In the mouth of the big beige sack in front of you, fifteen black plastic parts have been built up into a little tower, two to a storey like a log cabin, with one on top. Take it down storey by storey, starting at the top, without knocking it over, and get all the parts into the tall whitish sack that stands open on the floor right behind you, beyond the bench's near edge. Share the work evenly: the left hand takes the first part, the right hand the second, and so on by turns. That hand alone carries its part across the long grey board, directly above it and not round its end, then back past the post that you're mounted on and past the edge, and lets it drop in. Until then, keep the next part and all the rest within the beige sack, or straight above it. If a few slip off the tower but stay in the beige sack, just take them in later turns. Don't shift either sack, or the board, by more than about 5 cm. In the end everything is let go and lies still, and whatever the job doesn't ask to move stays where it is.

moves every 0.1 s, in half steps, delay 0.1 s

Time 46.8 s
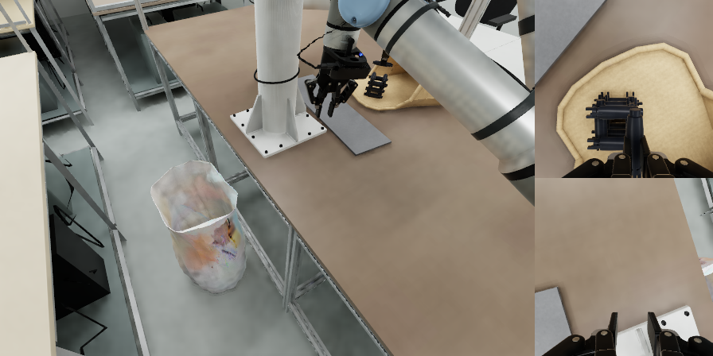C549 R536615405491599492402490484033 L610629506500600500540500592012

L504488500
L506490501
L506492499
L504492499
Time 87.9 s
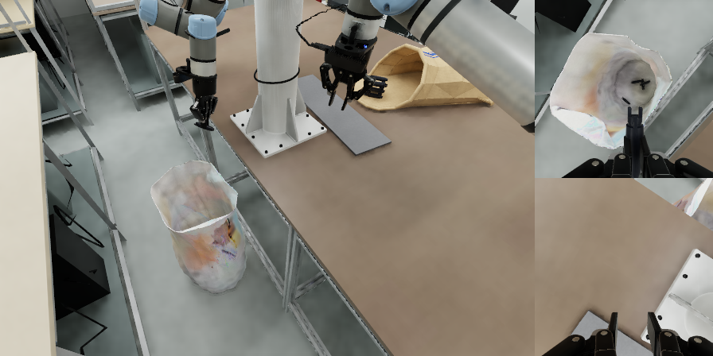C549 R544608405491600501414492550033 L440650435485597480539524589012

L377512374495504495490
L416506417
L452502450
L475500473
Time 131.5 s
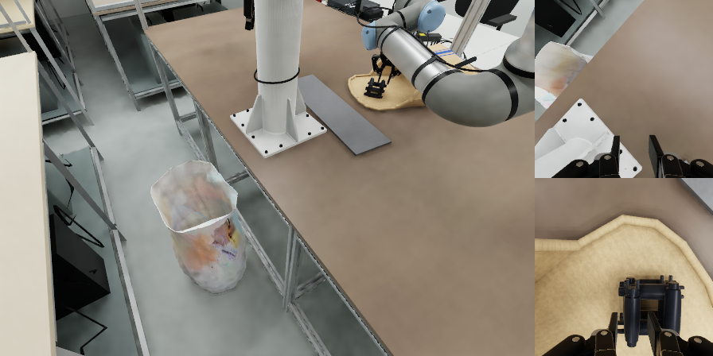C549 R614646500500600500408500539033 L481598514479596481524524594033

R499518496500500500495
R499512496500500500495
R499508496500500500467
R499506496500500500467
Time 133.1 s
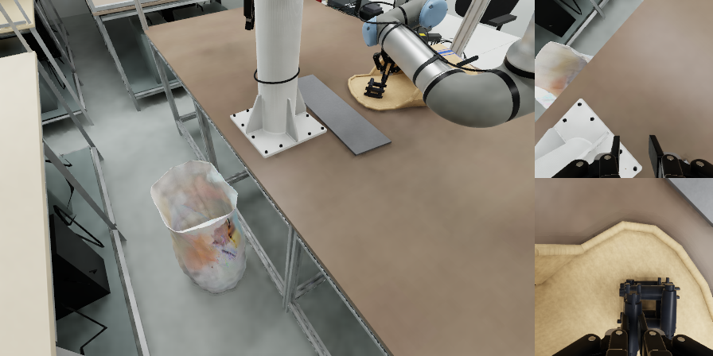C549 R614642499500600500408500539012 L481598514479596481524524594033

R501474506
R503484506
R503488506
R503490504
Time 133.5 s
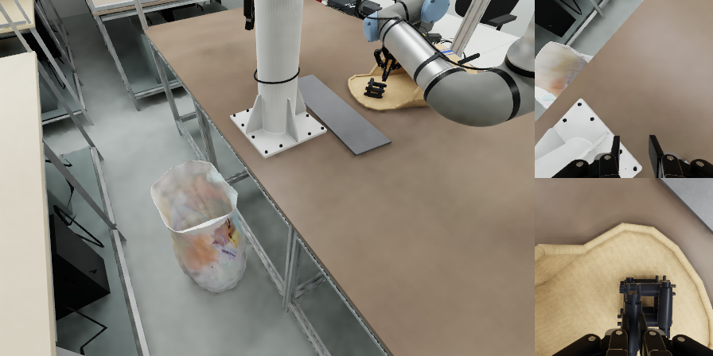C549 R614639499500600500408500539012 L481598514479596481524524594033

R501492504
R501494504
hold
hold
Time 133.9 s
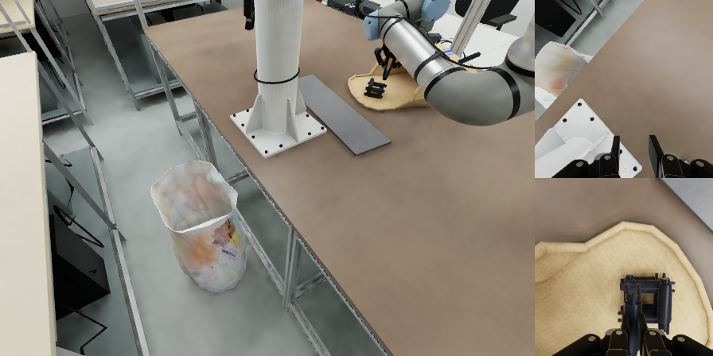C549 R614638499500600500408500539012 L481598514479596481524524594033

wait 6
R487506490
R454518466498496500490
R402534427494488501490
R344546380492480501490
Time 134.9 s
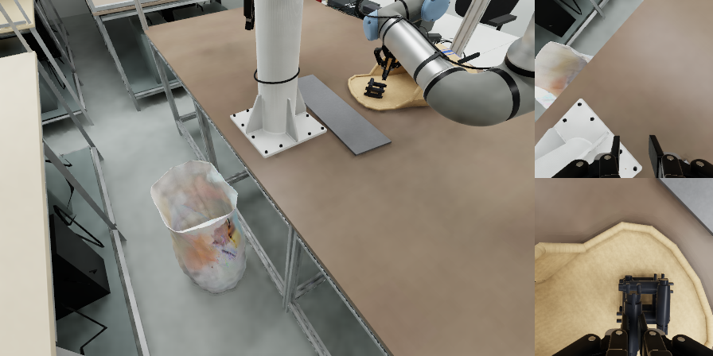C549 R612638498500600500408500539012 L481598514479596481524524594033

R292548329490472501490
R325538351492476501490
R299526316494472501490
R354512359496478501490
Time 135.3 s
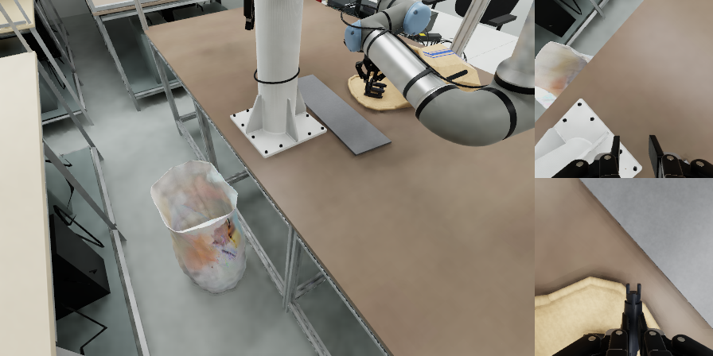C549 R592644482500600496405501530012 L481598514479596481524524594033

R327498319496472501490
R308474280496466503490
R344474315496472503490
R335448286498466504490
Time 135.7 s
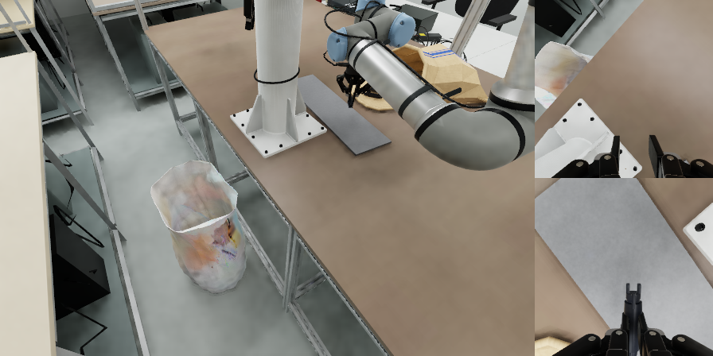C549 R571645461500600495402501519012 L481598514479596481524524594033

R385454342498476504490
R382430318500470504490
R388404303501466506490
R413416340501472506490
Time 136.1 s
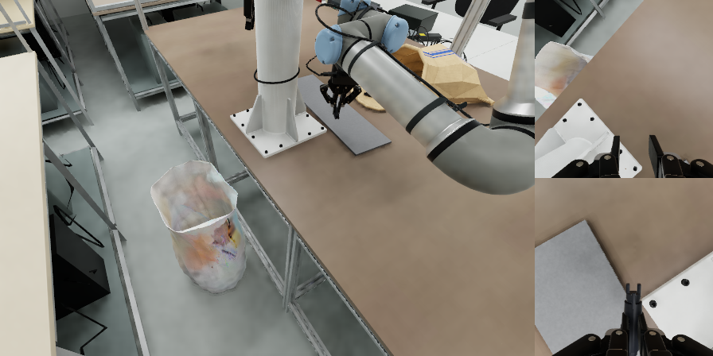C549 R554639439499600494400499507012 L481598514479596481524524594033

R422398335503470506490
R439388345503470508490
R452382355505472509490
R465390377505474509490
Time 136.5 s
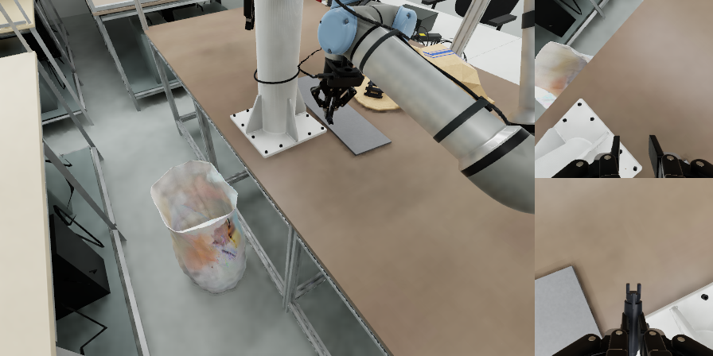C549 R543627419497600494400497494012 L481598514479596481524524594033

R477412408503480506490
R489440442503486504490
R494464467502492502490
R498480484
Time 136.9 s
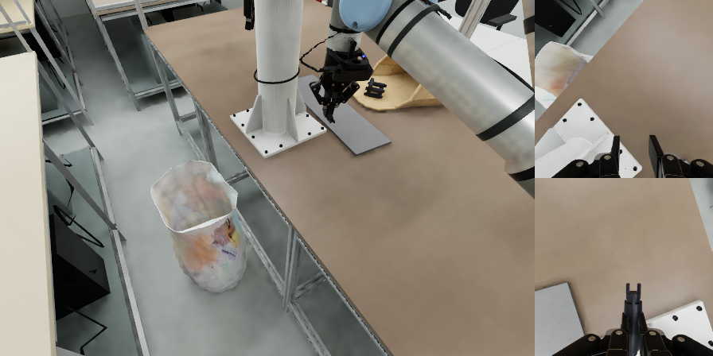C549 R540616407494600496401494485012 L481598514479596481524524594033

R499490492
R500494496
R500496496
R502498498
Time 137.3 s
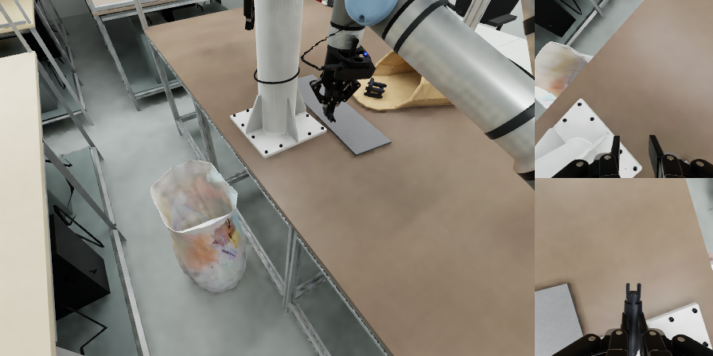C549 R539615405494600496402494483012 L481598514479596481524524594033

hold
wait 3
R492508503
R465526508500506502490
R421552516501510504490
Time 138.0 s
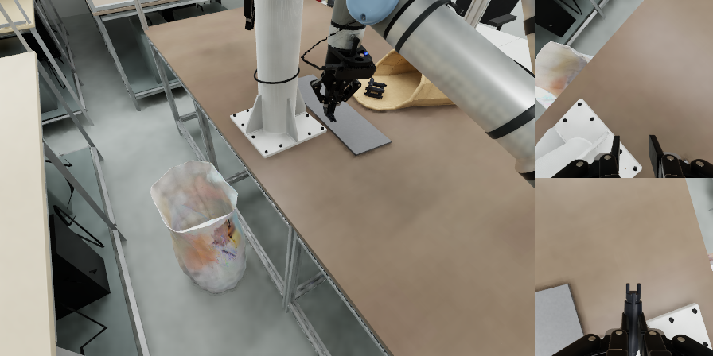C549 R540614405494600496402494483012 L481598514479596481524524594033

R370582526501518506490
R315608531503524508490
R266628535502530512490
R305604528503524510490
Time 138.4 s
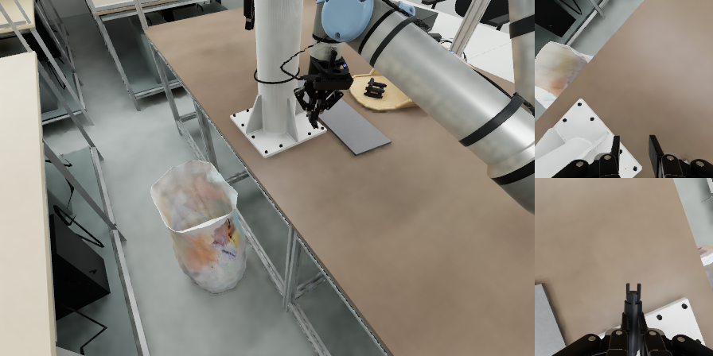C549 R526623408492600497401492490012 L481598514479596481524524594033

R273608526502528512490
R243606522500532512490
R288584516501526510490
R253584511500530512490
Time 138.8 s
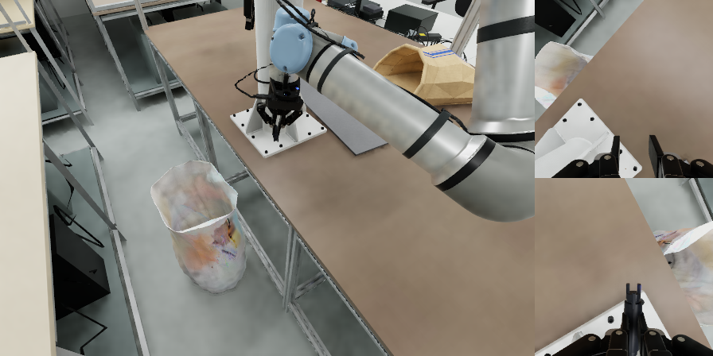C549 R500637411487599499401487501012 L481598514479596481524524594033

R229578506500534514490
R280558503499528512490
R258552498499530512490
R251542493498530514490
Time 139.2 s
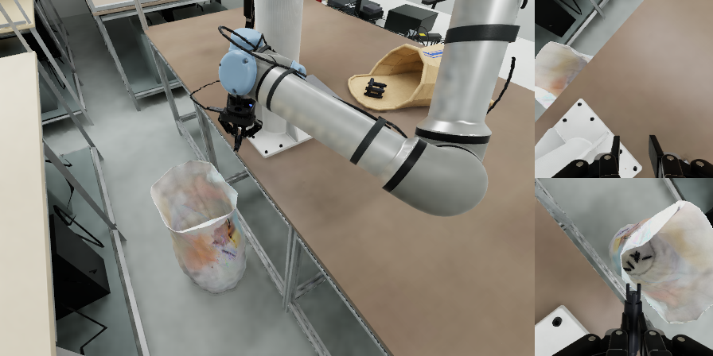C549 R471647412482598501403482514012 L481598514479596481524524594033

R242534488496532514490
R296524489497526512490
R312514487497524510490
R342506486497520510490
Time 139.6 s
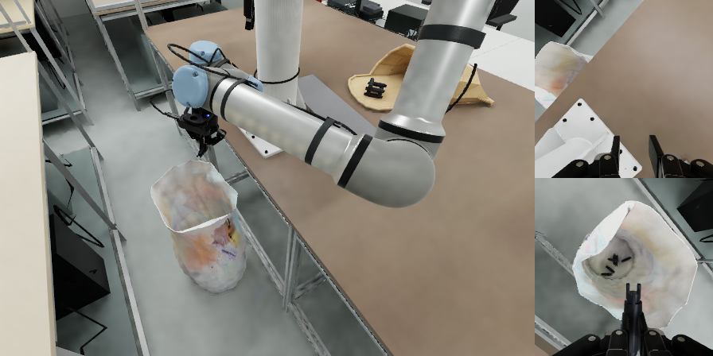C549 R443651411477597502406478526012 L481598514479596481524524594033

R374502488499516508490
R410500491499510506490
R444498495500506504490
R468498498
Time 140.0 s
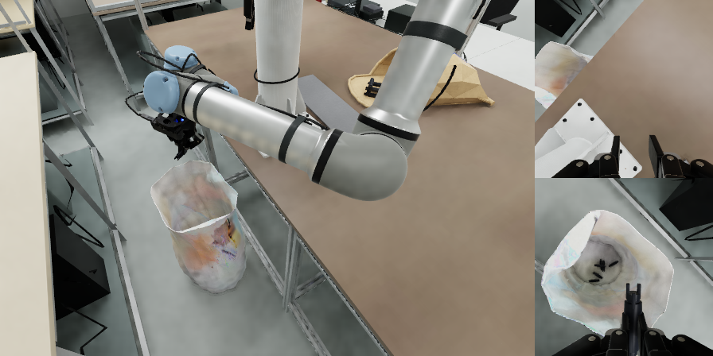C549 R428652410475597503409475532012 L481598514479596481524524594033

R482498500
R490496501
R492496499
R494496499
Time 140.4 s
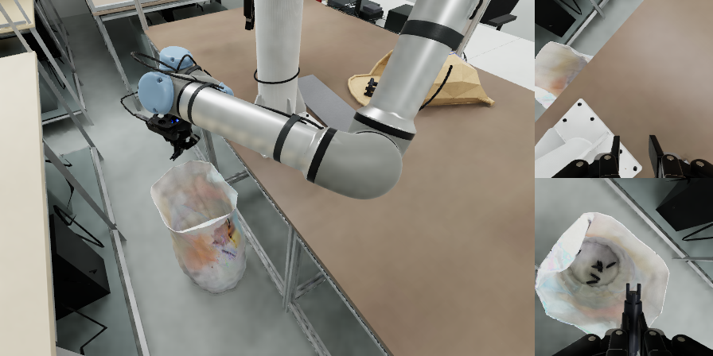C549 R425652409474597503409475533012 L481598514479596481524524594033

R496498500
hold
hold
hold
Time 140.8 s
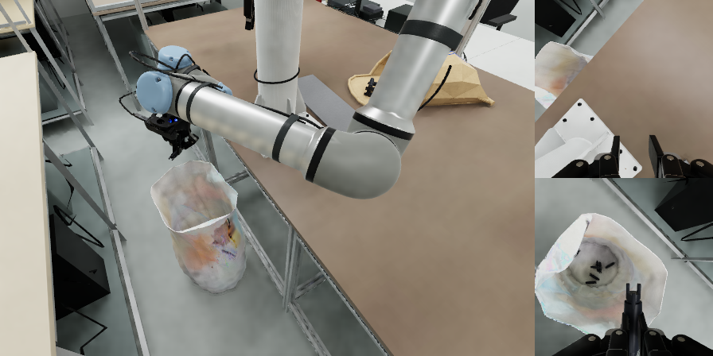C549 R424652409474596503409474533012 L481598514479596481524524594033

hold
R502500500500500500521
R502500500500500500521
R502500500500500500521
R502500500500500500521
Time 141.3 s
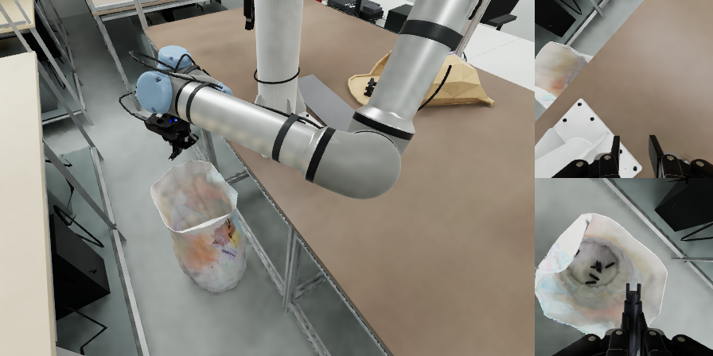C549 R424652409474596503409474533013 L481598514479596481524524594033

R502500500500500500519
hold
hold
hold
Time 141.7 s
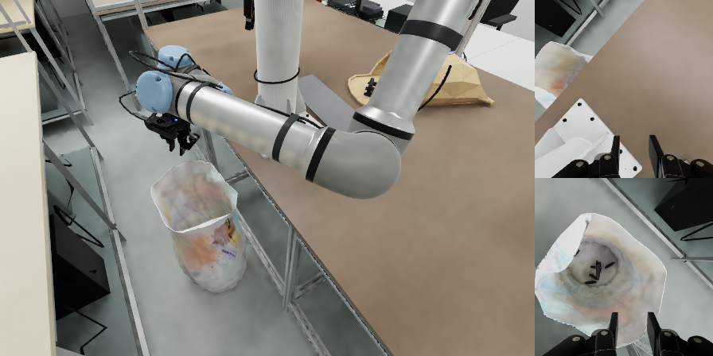C549 R424652409474596503409474533033 L481598514479596481524524594033

hold
hold
hold
R510500501
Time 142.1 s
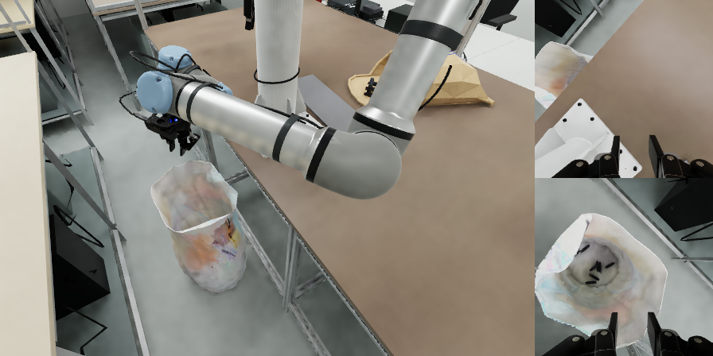C549 R425652409474596503409474533033 L481598514479596481524524594033

R534500504500500498500
R574500507500502496500
R622496509501502494500
R672490511499504492500
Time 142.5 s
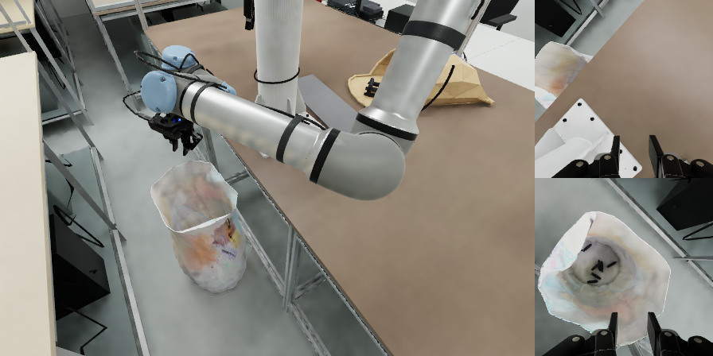C549 R428652410474597503409475533033 L481598514479596481524524594033

R718480513499504490500
R758464512499506490500
R709466508499504492500
R731452505499504492500
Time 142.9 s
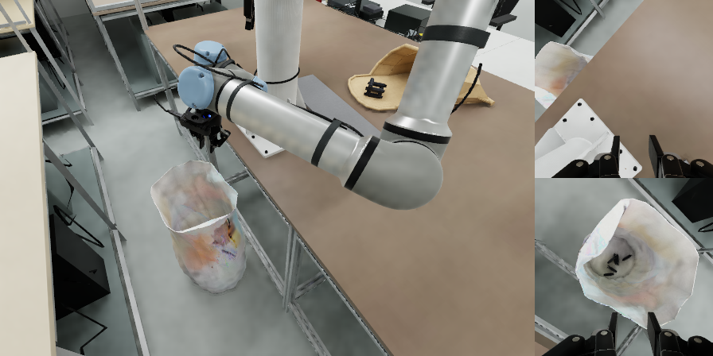C549 R452650411478598503409478535033 L481598514479596481524524594033

R752434501499506490500
R702442499499504492500
R730422497499506490500
R745402490499506490500
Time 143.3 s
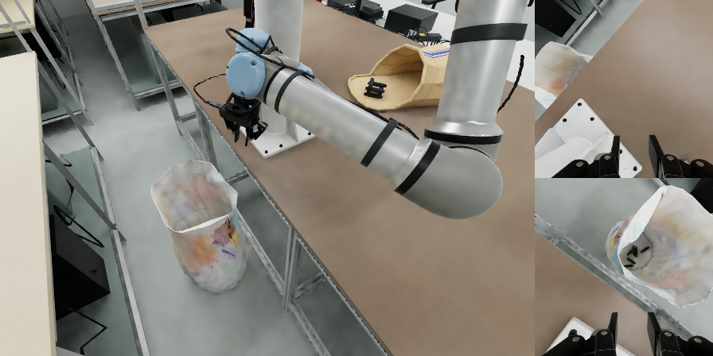C549 R480644412482598503409482537033 L481598514479596481524524594033

R696418492499504492500
R715398487499506492500
R720384481499506492500
R728366478499506492500
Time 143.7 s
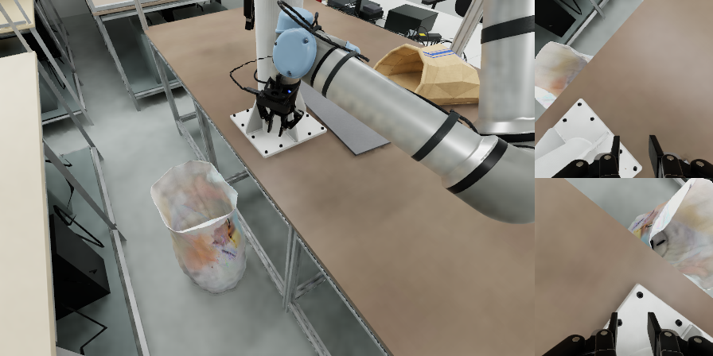C549 R506633411486599503409486539033 L481598514479596481524524594033

R680392480499504494500
R668388479499504494500
R648394480499504494500
R629402480499504494500
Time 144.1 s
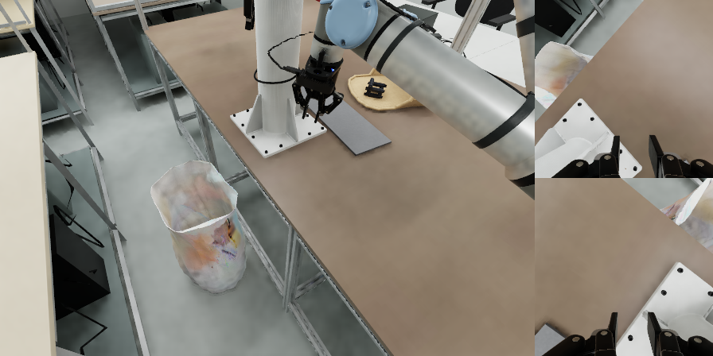C549 R530620408489599503409489541033 L481598514479596481524524594033

R603420485499504496500
R568446488
R539468493
R521482497
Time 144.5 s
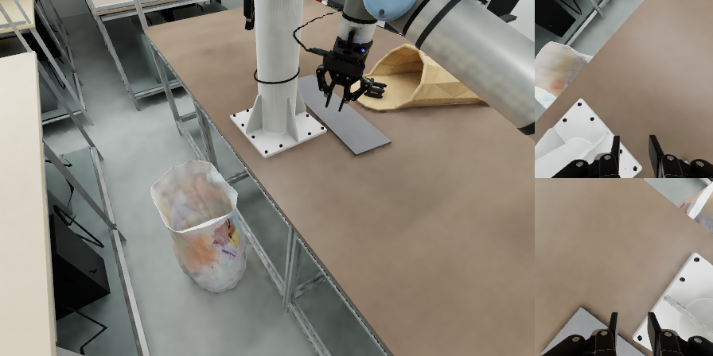C549 R543610406491600503410491542033 L481598514479596481524524594033

R510492499
R504496500
hold
hold
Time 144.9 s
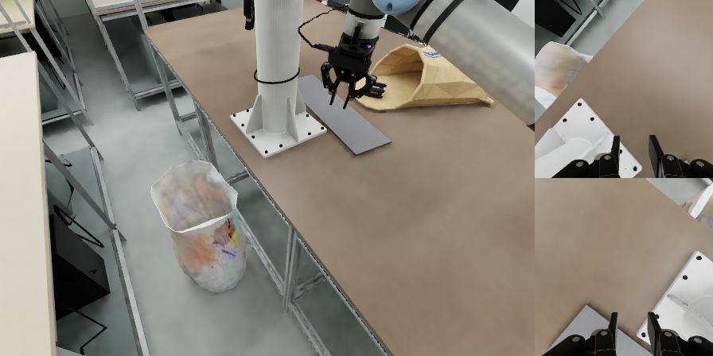C549 R545608406491600502410491543033 L481598514479596481524524594033

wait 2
L504508497500498500500
L515526490502490500500
L537552478506478499500
L565584464512464500500
L599614452516450500500
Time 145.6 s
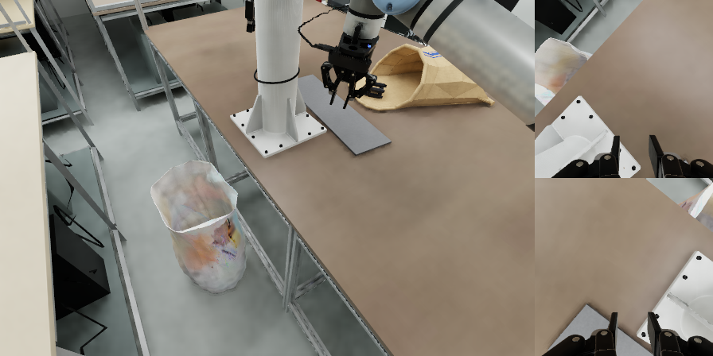C549 R545608406491600502410491543033 L483601513480596481521523595033

L636640440520438500500
L675656435522426501500
L716664432524416499500
L680626450518432498500
